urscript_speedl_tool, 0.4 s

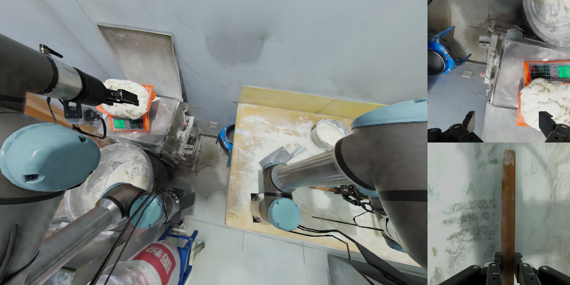R 688 711 11, 0 100 0, -18 -1 -98, 21. L -317 342 300, 1 89 46, -100 0 1, 87. Camera 754, 0 92 39, 100 0 0

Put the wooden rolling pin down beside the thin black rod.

speedl(in_tool([0.000, 0.000, 0.029, 0.00, 0.00, 0.00]), a=5) # right
rq_move(255) # right
speedl(in_tool([0.000, 0.000, 0.000, 0.00, 0.00, 0.00]), a=5) # left
rq_move(0) # left
